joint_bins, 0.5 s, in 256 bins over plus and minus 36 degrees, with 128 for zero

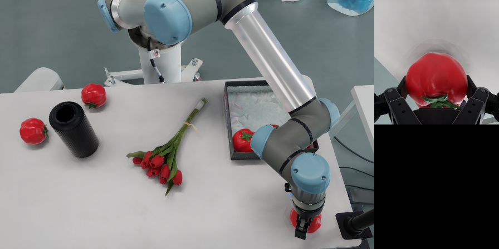R joints 151 -144 -57 -56 98 149, 501 716 35, -1 27 -96, -100 -3 0, 80. Camera 834 496 973, -44 -19 -88, -41 91 1

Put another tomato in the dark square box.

128 132 131 122 128 128 115
